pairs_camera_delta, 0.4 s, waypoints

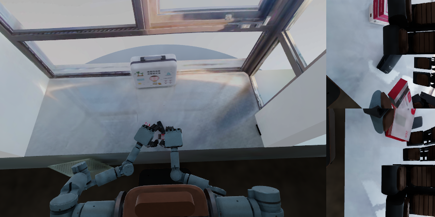R 47 195 1160, 9 38 92, -36 87 -33, 33, tips -69 -74 106, -79 -122 116, -53 -125 110, -14 -82 62, 5 -92 52. L -41 189 1165, 38 36 85, 15 -93 33, 58, tips -74 73 109, -83 141 115, -60 154 113, -12 83 62, 8 92 54. Camera 1244, -2 -44 -90

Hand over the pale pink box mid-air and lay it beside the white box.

R: rotation rx=+0.0 ry=+0.1 rz=+0.1 grip=-3 thumb thumb_x=+0 thumb_y=+0 thumb_z=+0 index index_x=+0 index_y=+0 index_z=+0 middle middle_x=+0 middle_y=+0 middle_z=+0 ring ring_x=+0 ring_y=+0 ring_z=+0 little little_x=+0 little_y=+0 little_z=+0 | L: position x=+35 y=+4 z=+3 rotation rx=-0.3 ry=+9.6 rz=-3.2 grip=+1 thumb thumb_x=+0 thumb_y=-1 thumb_z=+0 ring ring_x=+0 ring_y=+0 ring_z=+0
